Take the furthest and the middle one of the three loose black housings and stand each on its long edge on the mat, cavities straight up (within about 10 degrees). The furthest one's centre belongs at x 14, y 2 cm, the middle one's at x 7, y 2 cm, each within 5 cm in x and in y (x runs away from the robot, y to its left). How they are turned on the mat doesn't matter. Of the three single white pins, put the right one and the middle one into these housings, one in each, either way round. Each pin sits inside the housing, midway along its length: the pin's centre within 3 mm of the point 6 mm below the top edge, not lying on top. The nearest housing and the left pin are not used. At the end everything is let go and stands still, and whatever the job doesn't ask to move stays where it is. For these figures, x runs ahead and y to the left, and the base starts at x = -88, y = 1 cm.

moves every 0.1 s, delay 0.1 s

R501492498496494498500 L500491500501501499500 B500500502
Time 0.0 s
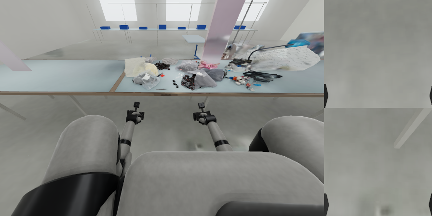C546 R584658384514566574598479500089e574604267 L442657385486565574598522500089e453604267

R503484495492488495500 L501481500503502498500
R507477496491485493500 L501476500504503497500
R508476497491485493500 L500478499503503497500
R507478495491486494500 L500480498502502497500
R507479494491486494500 L501479498503502497500
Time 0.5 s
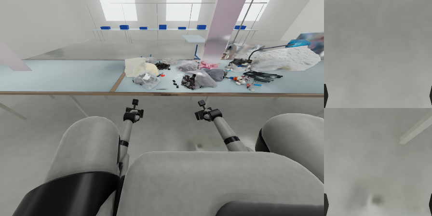C546 R585652382505574567594474522089e584600267 L442648385489562577598519498089e452605265

R507478495491486493500 L502478499503503496500
R507477495491486493500 L501480498503503496500
R507476496491486494500 L500479498503503497500
R508476496490486494500 L502479498503503497500
R508476495491486493500 L502478499503503497500
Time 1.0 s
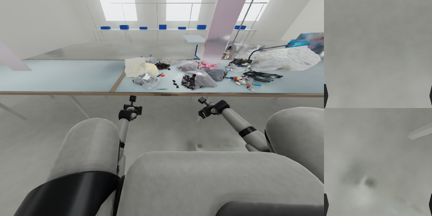C546 R586642378496586551580473553089e600584272 L443637384496558581599514495089e449605262

R509475496491486493500 L502478499503503497500
R510476496491486492500 L502478498503503497500
R510475498492486493500 L503479498503503497500
R511475498492486493500 L503479498503503497500
R512476497492486492500 L503478499503504497500
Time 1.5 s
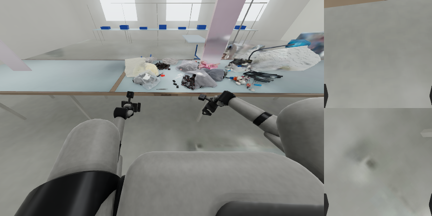C546 R587632374492594533560478577089e608566277 L443626384502554584599509492089e447605260

R510476497492486493500 L502478499503504497500
R510476497492486493500 L502478498503503497500
R510476497492486493500 L503478498503503497500
R509476497492486493500 L504478498503503496500
R510476497492487493500 L503478499503503497500
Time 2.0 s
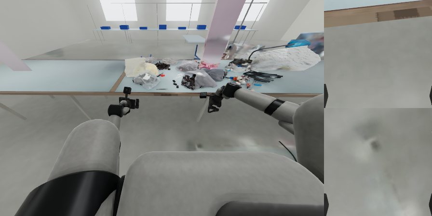C546 R589622371496599515535487593089e610552280 L443615383508549587599505488089e445604259

R509477496491487493500 L503477499503503497500
R509477496491486493500 L504477499503504497500
R508478496492486494500 L503475499504504497500
R506486499496492496500 L503484500502503498500
R505494500499498498500 L503492501
